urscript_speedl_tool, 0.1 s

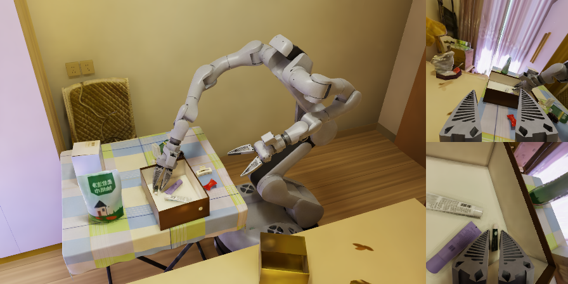R -277 1254 1433, -37 84 -39, -91 -42 -5, 29. L 104 1049 1352, -89 34 -30, -40 -30 87, 119. Camera 1286, 0 56 83, 100 0 0

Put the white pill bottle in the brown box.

speedl(in_tool([0.006, 0.015, -0.015, 0.00, 0.00, 0.03]), a=5) # right
rq_move(190) # right
speedl(in_tool([0.000, 0.000, 0.000, 0.00, 0.00, 0.00]), a=5) # left
rq_move(2) # left
